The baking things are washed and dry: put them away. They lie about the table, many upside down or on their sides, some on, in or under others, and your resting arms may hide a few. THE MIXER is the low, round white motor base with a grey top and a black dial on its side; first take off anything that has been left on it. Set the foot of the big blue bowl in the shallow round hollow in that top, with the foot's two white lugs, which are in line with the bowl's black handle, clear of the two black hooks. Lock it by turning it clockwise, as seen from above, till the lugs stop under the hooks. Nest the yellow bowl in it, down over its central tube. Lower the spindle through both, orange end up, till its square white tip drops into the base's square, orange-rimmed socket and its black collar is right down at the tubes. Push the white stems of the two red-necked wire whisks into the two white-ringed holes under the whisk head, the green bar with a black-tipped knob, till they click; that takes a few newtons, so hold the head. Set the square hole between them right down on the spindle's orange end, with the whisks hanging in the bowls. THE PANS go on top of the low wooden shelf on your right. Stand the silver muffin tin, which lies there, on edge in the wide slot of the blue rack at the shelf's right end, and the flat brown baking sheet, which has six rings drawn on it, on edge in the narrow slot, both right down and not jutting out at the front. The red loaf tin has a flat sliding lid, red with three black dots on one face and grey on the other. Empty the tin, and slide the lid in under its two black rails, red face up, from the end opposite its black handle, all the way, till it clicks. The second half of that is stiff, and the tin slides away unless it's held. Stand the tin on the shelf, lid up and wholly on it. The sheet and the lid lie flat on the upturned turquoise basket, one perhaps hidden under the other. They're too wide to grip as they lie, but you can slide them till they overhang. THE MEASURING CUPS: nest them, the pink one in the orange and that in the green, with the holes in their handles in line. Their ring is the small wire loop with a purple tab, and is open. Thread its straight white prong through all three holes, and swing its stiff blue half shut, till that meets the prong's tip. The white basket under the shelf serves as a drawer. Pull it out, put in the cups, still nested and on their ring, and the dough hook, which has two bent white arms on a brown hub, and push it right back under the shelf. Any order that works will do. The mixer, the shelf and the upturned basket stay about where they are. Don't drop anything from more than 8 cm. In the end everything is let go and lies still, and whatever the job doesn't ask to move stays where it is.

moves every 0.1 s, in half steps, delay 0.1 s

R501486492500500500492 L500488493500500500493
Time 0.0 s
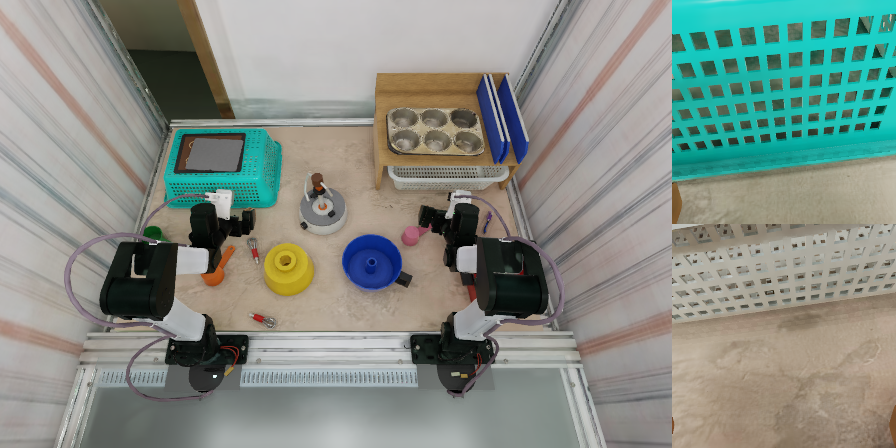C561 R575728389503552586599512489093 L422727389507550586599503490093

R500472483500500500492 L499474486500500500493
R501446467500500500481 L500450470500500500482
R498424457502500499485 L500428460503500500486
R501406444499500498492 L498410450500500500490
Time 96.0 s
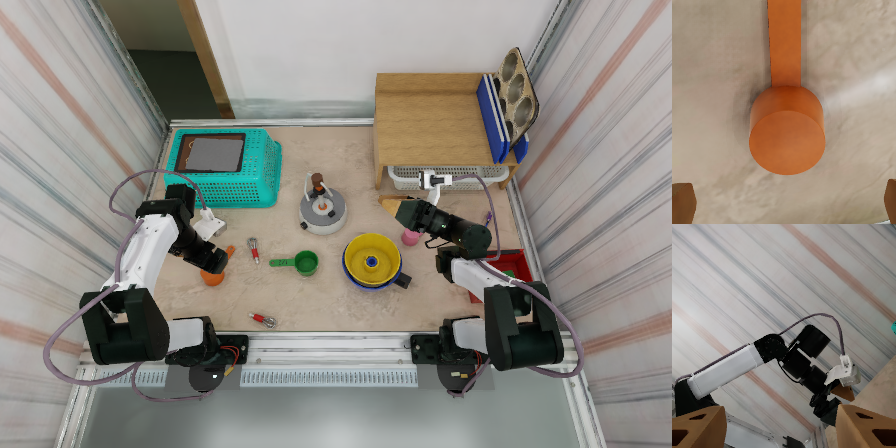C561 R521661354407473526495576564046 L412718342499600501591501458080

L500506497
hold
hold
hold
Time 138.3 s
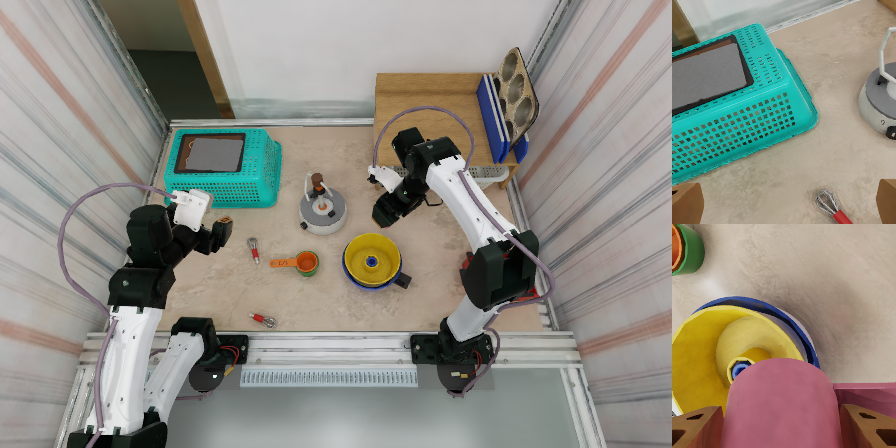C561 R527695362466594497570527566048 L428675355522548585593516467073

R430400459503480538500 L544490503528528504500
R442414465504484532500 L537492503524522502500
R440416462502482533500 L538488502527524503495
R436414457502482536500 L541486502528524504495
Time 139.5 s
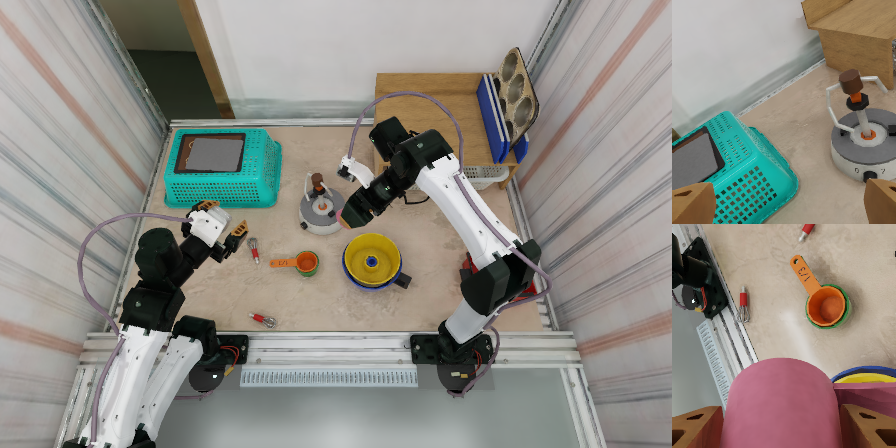C561 R501672348435574484540552576048 L442671353546520586579534450061

R415400465510482555500 L550476491538530504500
R414398464511480556500 L552474487542532504500
R426410467511482552500 L546478489537528503500
R428414469509482550500 L549476486541530505495
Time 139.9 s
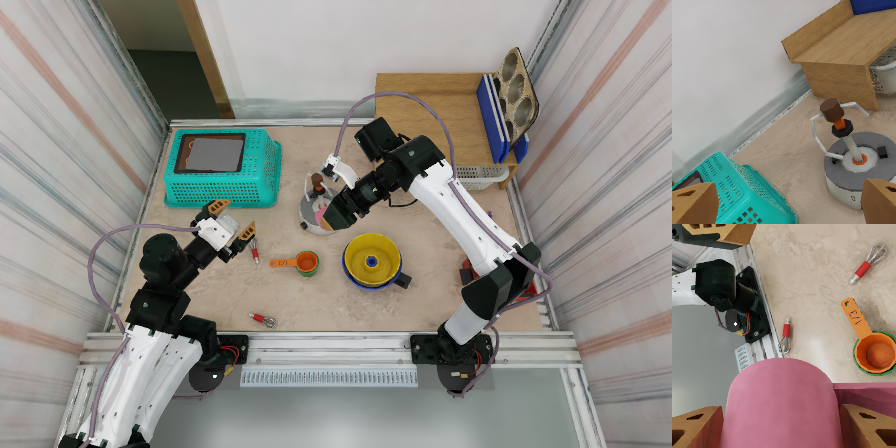C561 R491665345425563480527556578048 L447669352555510583573542446061

R429416468509482550500 L556470481545534504495
R435418468510482547500 L562474480549538506494
R443422470510482545500 L563476478549538506500
R461428477510486537500 L562478480548536505495
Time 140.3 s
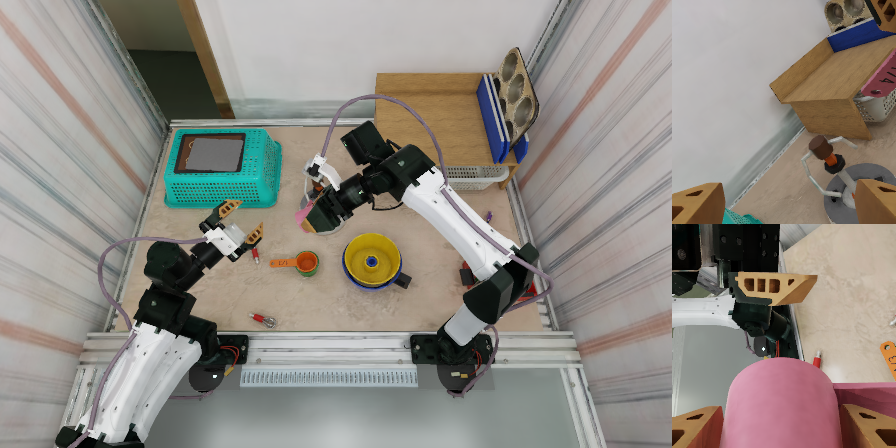C561 R481659341417551476513560579048 L455666350568495573563555445053

R473434480511488532500 L556480481544534505500
R483442483510490527500 L544484483538528504500
R490448483509490523500 L537486483534524502500
R493452483510490520500 L533490481530520503500
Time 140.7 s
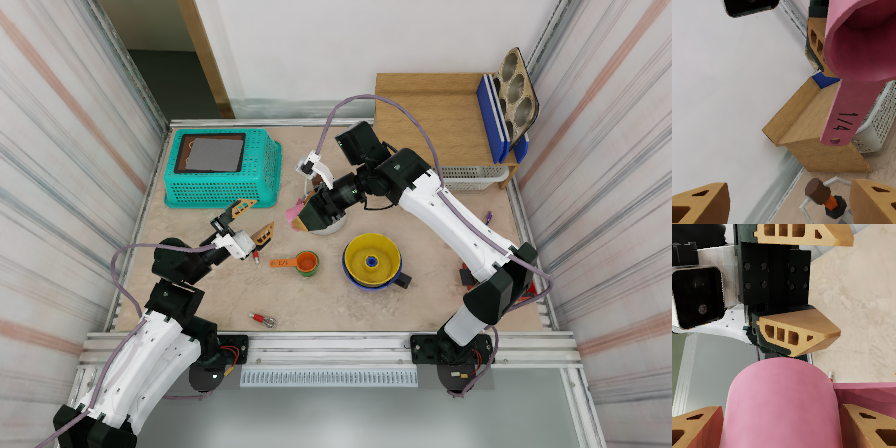C561 R478657341415546475510560579048 L461663349576487564556564447050

R494452482510490520500 L530496480524518502500
R494454482511490519500 L525502484520516503500
R494454482511490519500 L523506488518514504500
R495458484510492517500 L525510489517514503500
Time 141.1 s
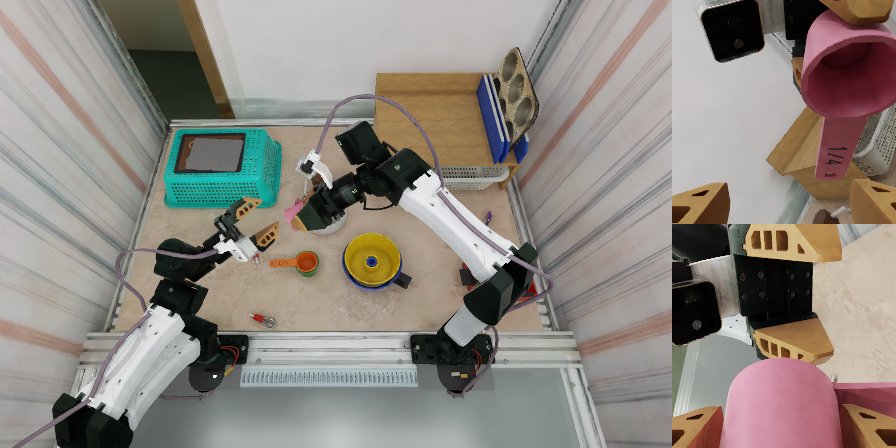C561 R477655340414544474506560580048 L464660347581480555551570450050

R497468490508494514500 L520514490512512503500
R498482497506498508500 L517516490510510503500
R498496501 L513514491508508504500
R500504503 L511516492507508502500
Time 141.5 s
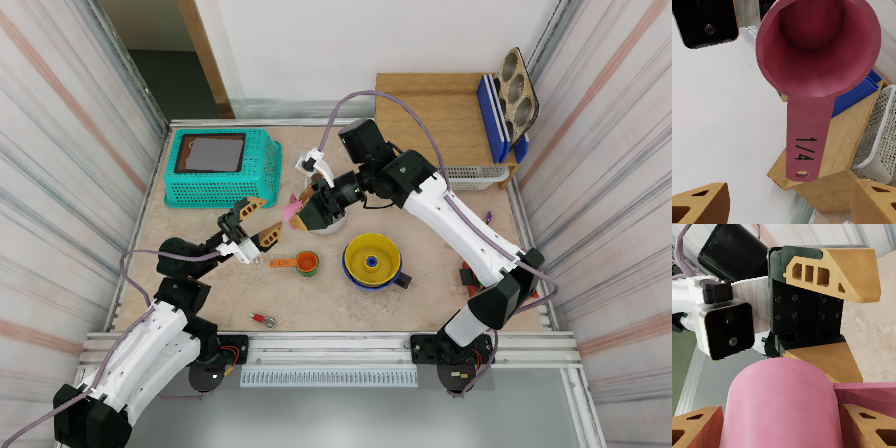C561 R477650338412539473500557582048 L466659346583478552549573452050

R500508503 L511520495502506503500
R501508502 L510522497500506503500
R501506502 L508524497
R500506503 L508522497
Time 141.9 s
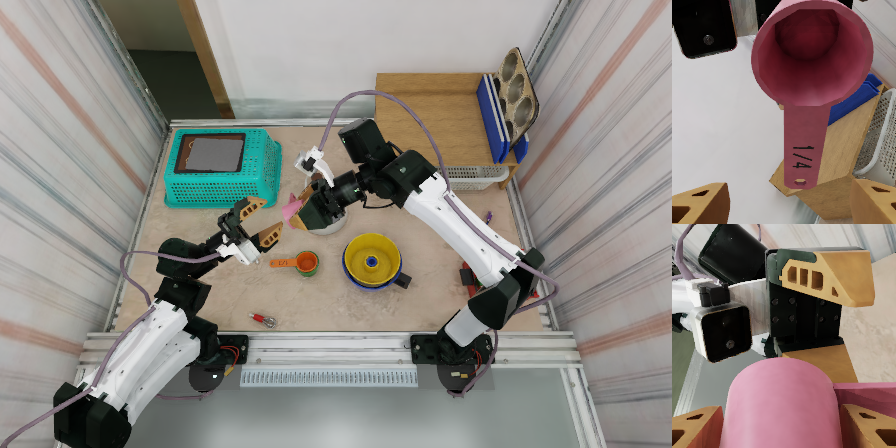C561 R477650338412539474500556583048 L467659346584477550548574453050

R501506502 L506520498
R500506503 L506510498
R500506503 L503504498
R500504500
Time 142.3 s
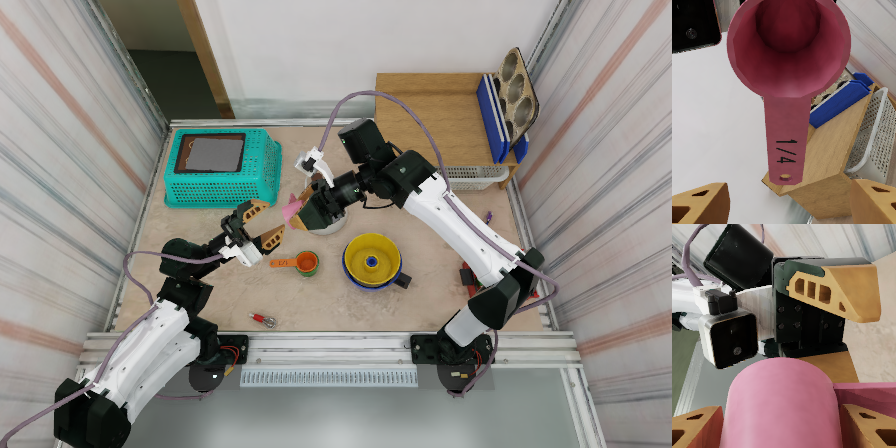C561 R477651338412539473500557582048 L467661346585479549547574451050

R501504502
R501504502
hold
hold
L514496512503498500500
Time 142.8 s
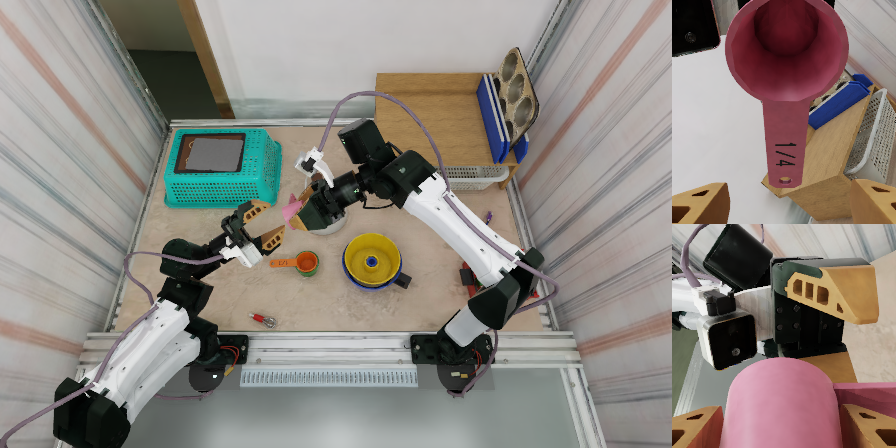C561 R477651338412539474500557582048 L468661346585478548547574451050

L527492520
L532490526506498501500
L521476529509494499500
L512456526514490495500
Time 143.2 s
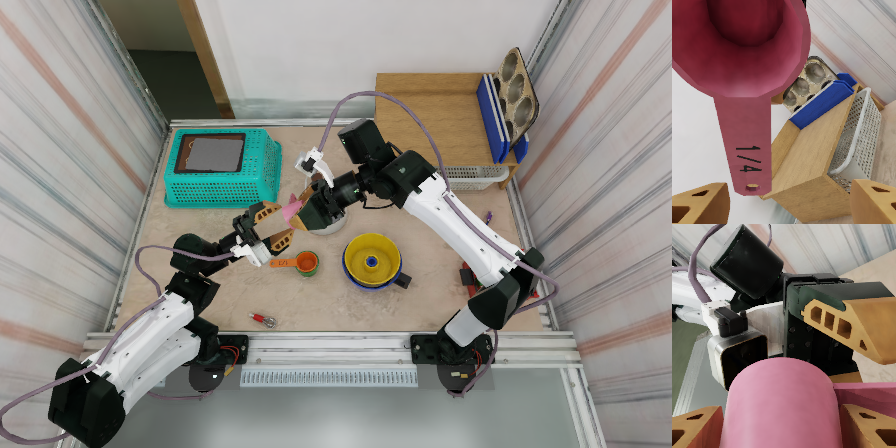C561 R477651338412539474501557583048 L473667348587484546542574447050

L510444520514492492500
L510442517514492492500
L509446518511492492500
L509452518511492492500
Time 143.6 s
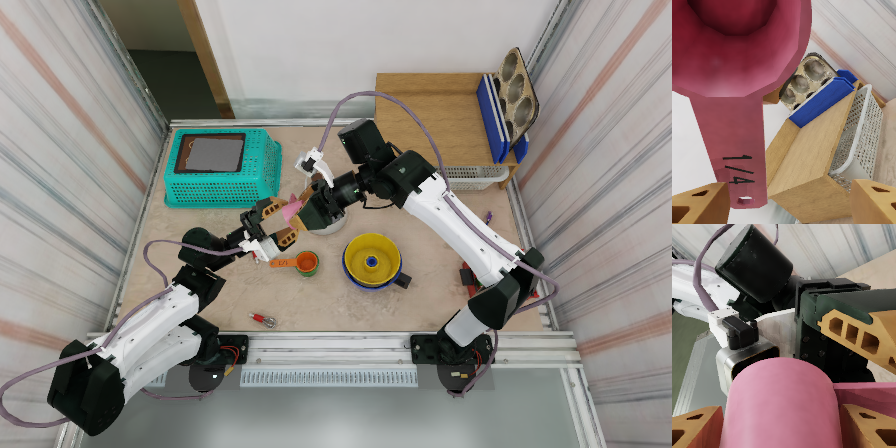C561 R477651338412539474501557582048 L476666350587483546542575448050

L509454518510492493500
L506454515510492493500
R499498496 L504452512510494493500
R499498491 L501452509510496493500
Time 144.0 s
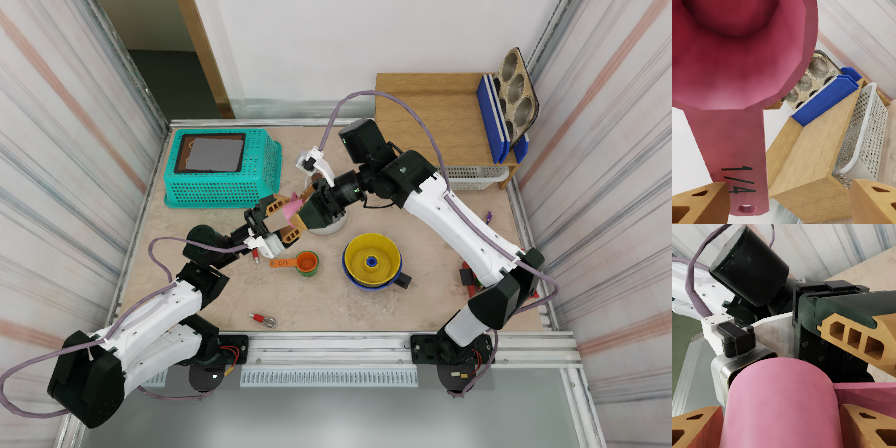C561 R477651340412541476503556583048 L477666351586483547543575449050

R499498491496494501500 L500452507510496493460
R497498490496494501500 L499452506510496493460
R497496492 L501456504510498493469
R494494495 L503464500509500496489
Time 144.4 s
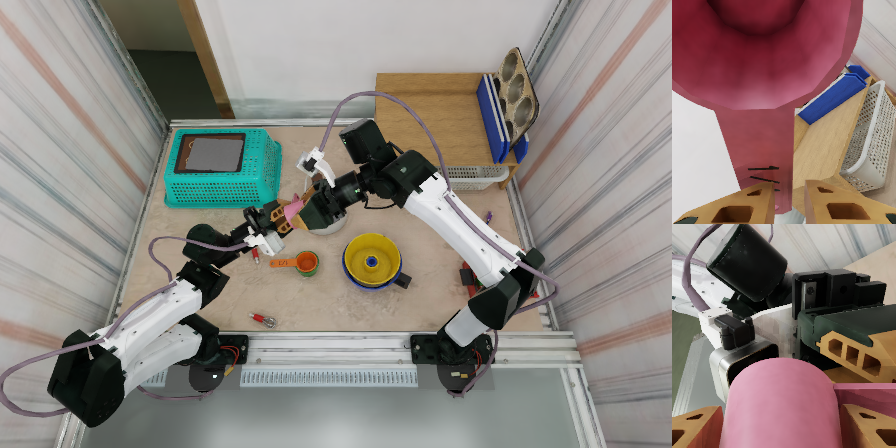C561 R478652339412541475504557582048 L477664353585482550545575451006

R492492496501496504500 L503466498509502496500
R492492496501496504500 L505466496508502497500
R492492496501496504500 L504468495508502497500
R492494496501494504500 L504468495506502495500
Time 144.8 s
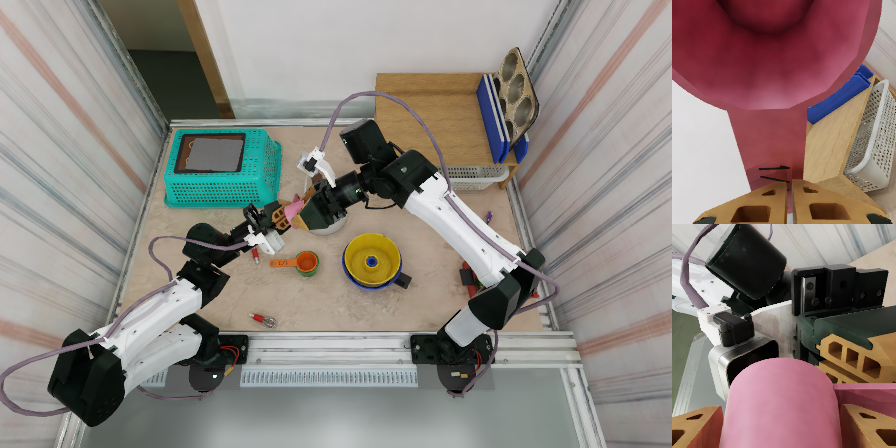C561 R478652339412541476504557582048 L477663353585482550545575451000

R492496496501494504500 L504472495506502495500
R492496496501494504500 L504472495506502495500
R492496496501494504500 L502472496506502495500
R492496496501494504500 L504472495506502495500
R492496496501494504500 L504472495506502495500
R492496496500494503500 L502472496506502495500
R490498497500494503500 L502474496506502495500
R490498497500494503500 L502474496505502496500
R490498497500494503500 L486480488506502495540
R490498497500494503500 L474484482505502494540
R490498497 L463488477505502494532
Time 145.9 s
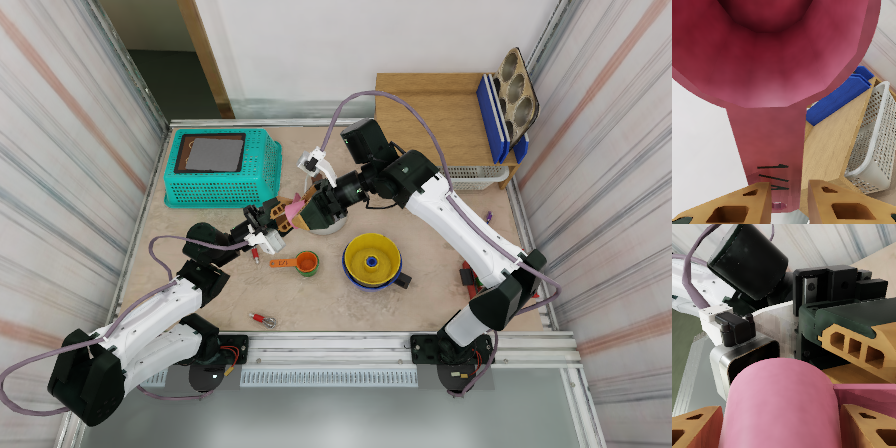C561 R478651339412541475503557582048 L477662353585481549545575452027

R491500501 L467494479502500493508
R494502509 L480514490
R497502512 L493532498488502501500
R498502511 L493534500488502501500
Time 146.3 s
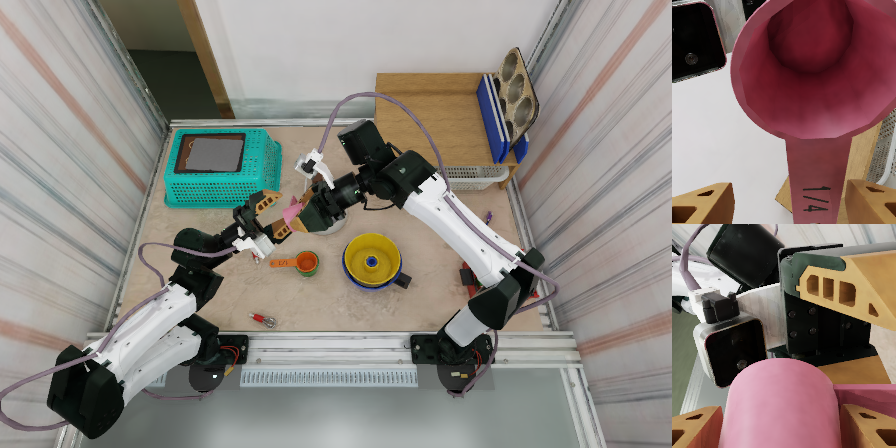C561 R477651337413539472500559581048 L474657349585474547547577457046

R499498508 L494534502488500501500
R502496506 L500532507488500501500
R502498506 L508524511490498503500
R502500506 L512510513493498500500
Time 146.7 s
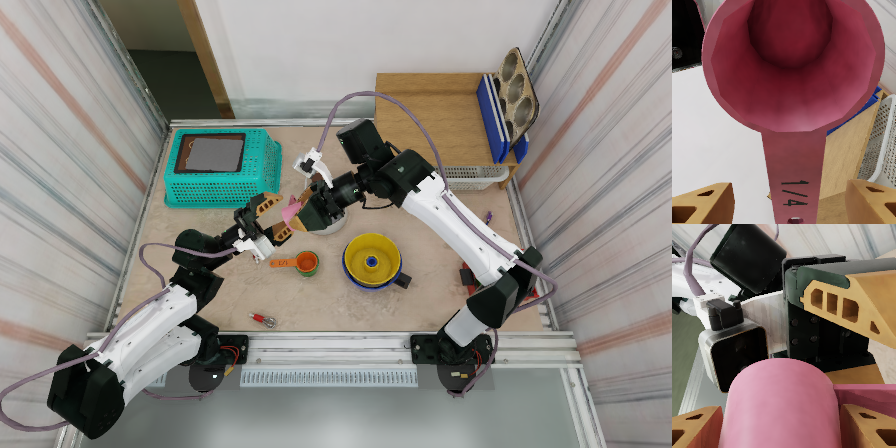C561 R477651338412539472500558582048 L474659349585476547547576454046

R501502504 L513506515
L515498517
L513492518
L513484518500494497500
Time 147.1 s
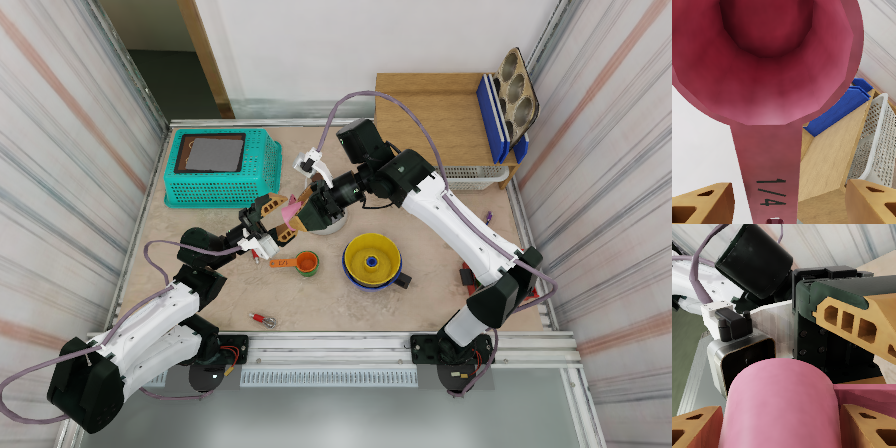C561 R477651338412539472500557582048 L476662350586479546545575451046

L506476515503494498500
L504476512503494498500
L500478510505494496460
L500482510503494498460
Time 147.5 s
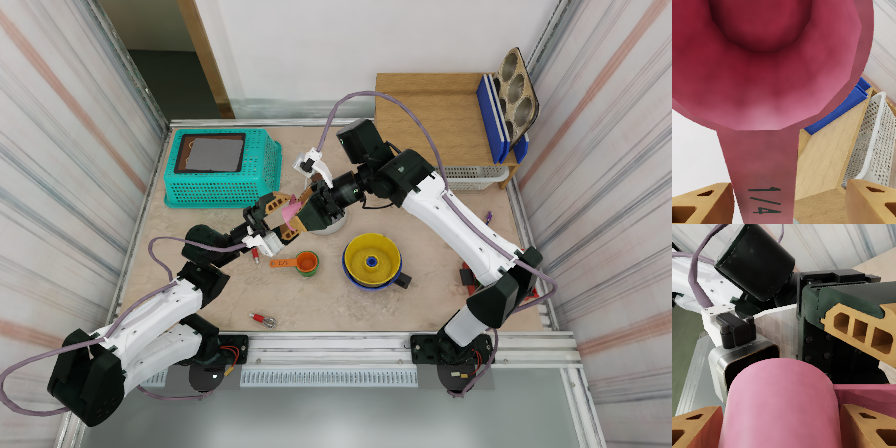C561 R477651338413540472501558582048 L477662351585479547546574451037

R498496501 L501488509503496500473
R497494502 L505492504501500502478
R497496502 L505492504503500500478
R497496502 L504492502503500500478
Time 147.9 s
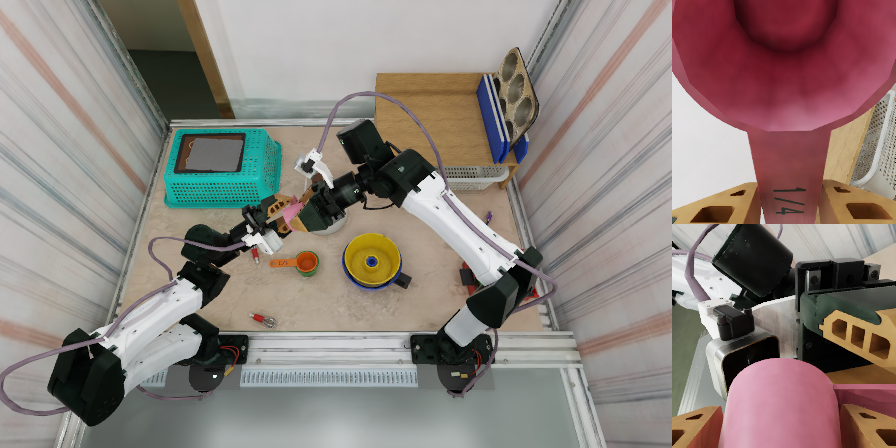C561 R477652338413540472501558581048 L477661352585478548547574452023

R497496502 L503492500
R497498502 L503494500
R497498502 L502494499
R496498501 L502494499
R496498501 L502494499
R496498501 L502494499
R496498501 L502494499
R496498501 L502494499
R496498501504500502526 L502494499
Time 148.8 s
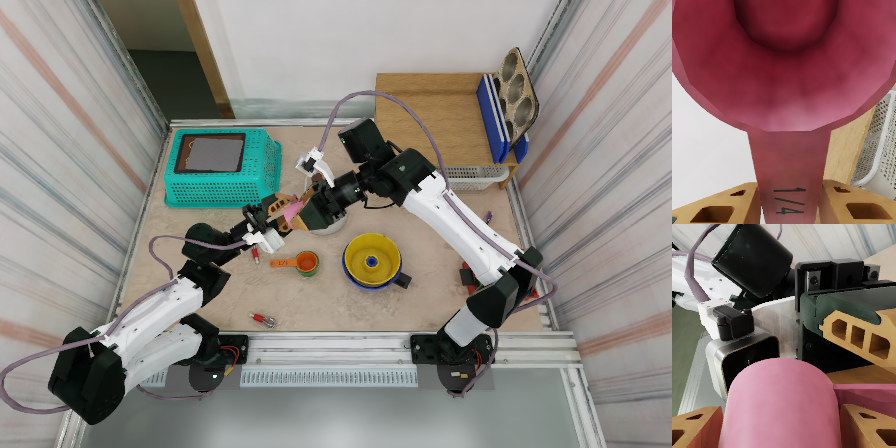C561 R477651338413540472501558581048 L477661353585478549547574452023

R496498501504500502526 L502494499
R497500500501500502516
R499502496 L499496498
R499502496 L499496498
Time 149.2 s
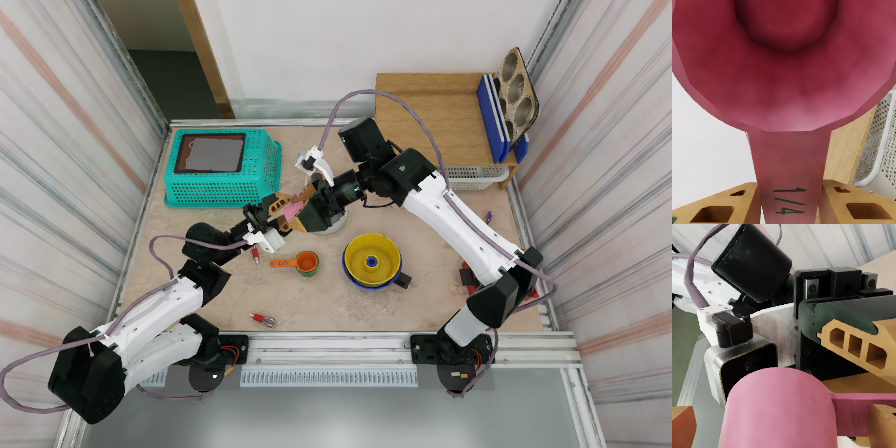C561 R477651339412539474501557582073 L477660353585478549547575453023

R499504496
R499504496
R499504496
R499504496
R499504496
R499504496
R499504496
R501504494
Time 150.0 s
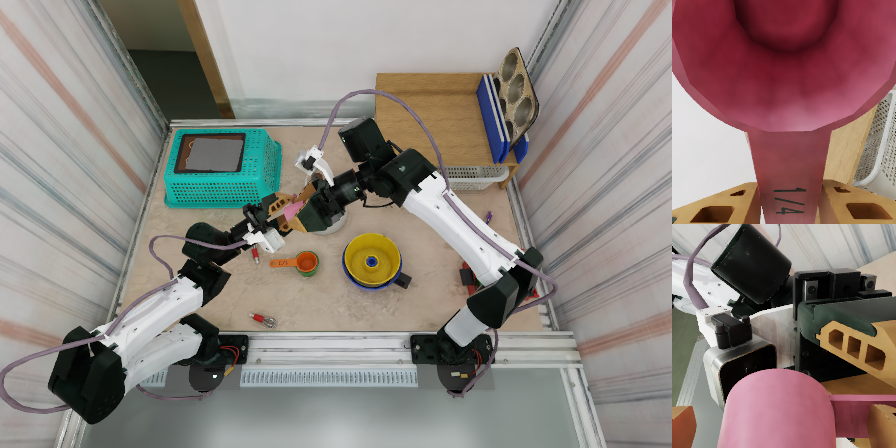C561 R477651339412539474501556583073 L477660353584478549547575453023

R501504494
R527492503 L499502498497498502490
R555480511 L497506500493498508490
R555480511 L496508498493498508490
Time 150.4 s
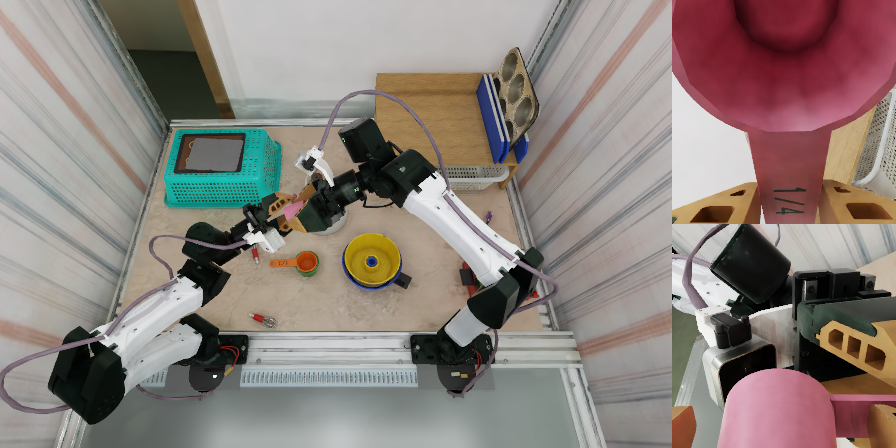C561 R477651339412539474501556583073 L477660353585478549546575452023

R573482516495506496500 L496520498489496513490
R583494516494510492500 L494540499483494520490
R583496511491510491500 L495546504479494523490
R589504514493518488500 L493548500477492527490
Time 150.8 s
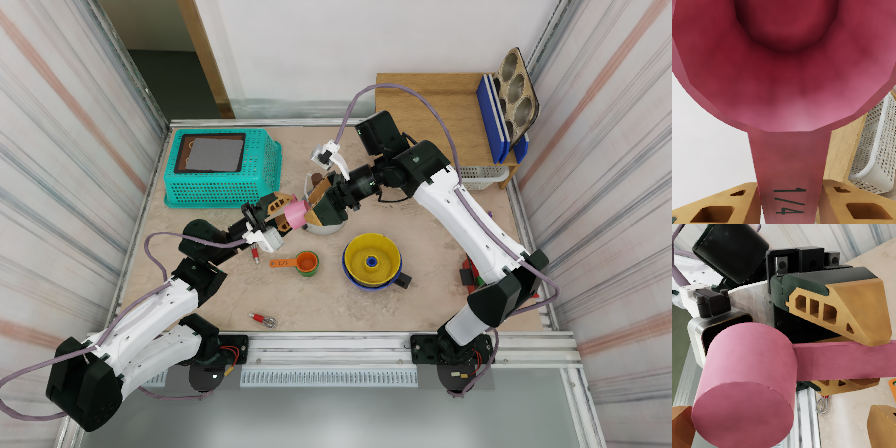C561 R487651344412542477506558581074 L477661352585486550542575450023

R591512510495522486500 L490548500476490528490
R591518505494526485500 L488556501472488530490
R595532507491530482495 L488570507470486534490
R594540513489532478495 L486578508467484536490
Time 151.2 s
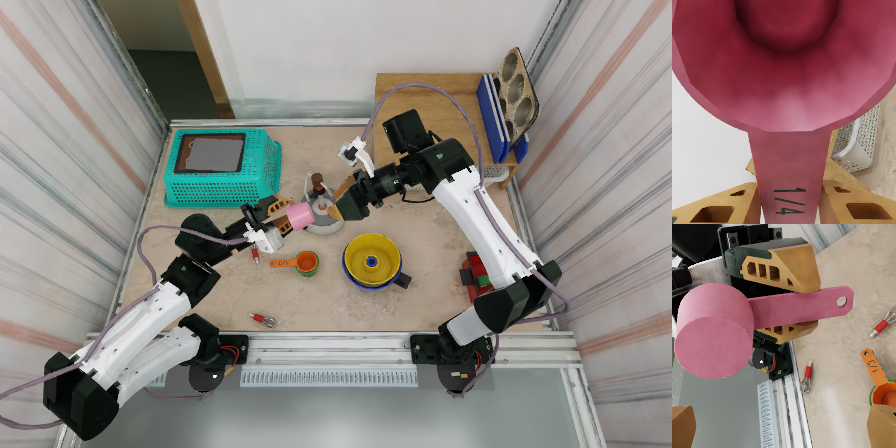C561 R497653346412546486517558580073 L476661351585496552536576446023

R591544515489530478495 L483578507467484536490
R589544514488530477495 L481576504468484538490
R593546511488532477500 L480572503468484538490
R589542509489530478500 L480570503470486537490
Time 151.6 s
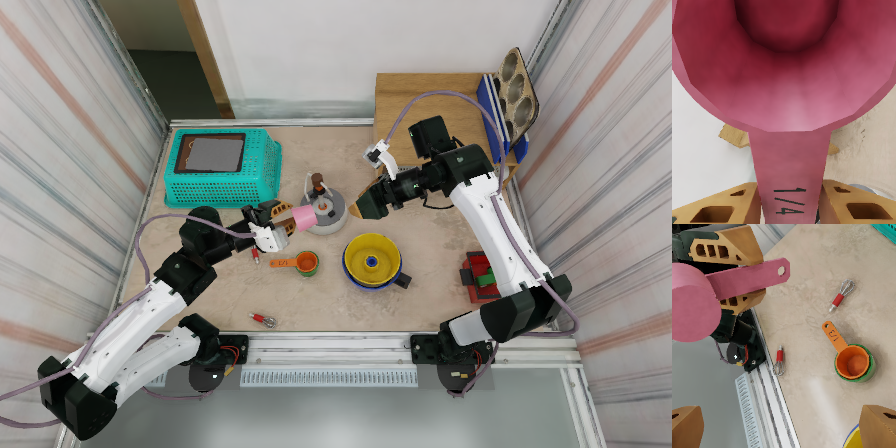C561 R509660351415553498535558573066 L475667351582515555528574438023

R592542507489532478500 L480574503470486537490
R592542507489530478500 L480582503467484539490
R588542505489530478500 L481580501468486538490
R588544505487530479495 L478580501468486541490
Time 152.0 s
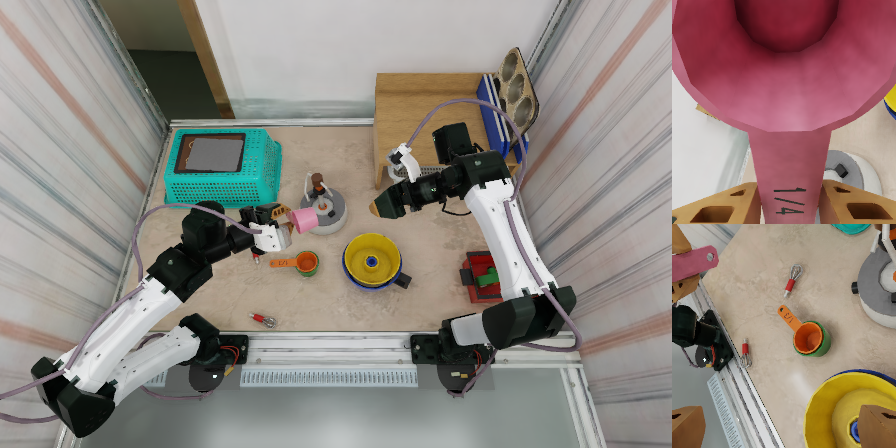C561 R521667355422561510552556565065 L473671350576531556521571432023

R590544504486530478495 L476578501470484540490
R587542503487530479495 L476574498471486538490
R588542502486530478494 L475572496471486538490
R588544502486532478500 L473568497472486540490
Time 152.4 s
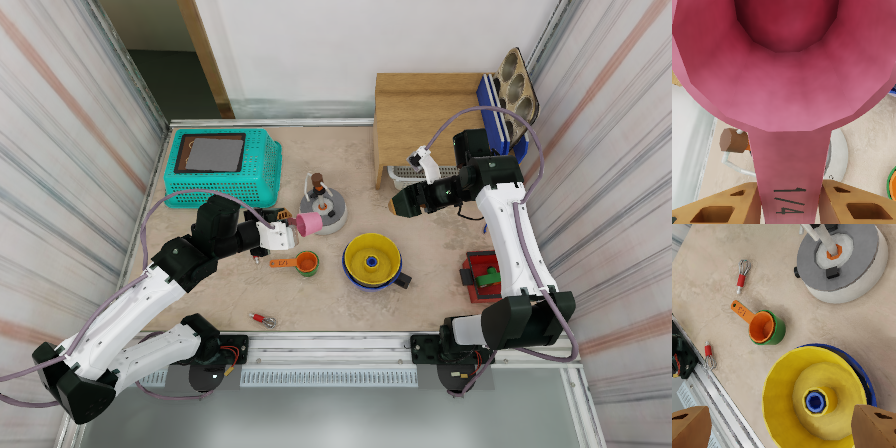C561 R533674359430569519566553553058 L472678351567550554514564424023

R587540503489530478500 L475568496471486538490
R588542502489532478500 L472570493471486538490
R589540507490532480500 L470570492470486540490
R586536509492532479500 L470568492471486538490
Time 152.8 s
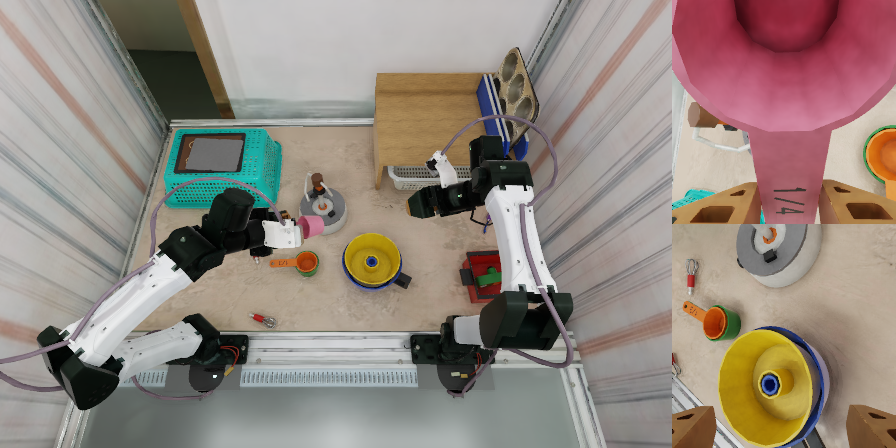C561 R545681361441577525578548539055 L471683351557565551507557418023

R588536515495534479495 L469566491470484540490
R589538517492534479495 L469566488470484540490
R589538517492534479500 L468564486471484538490
R590538518492536479495 L465566486470484540490
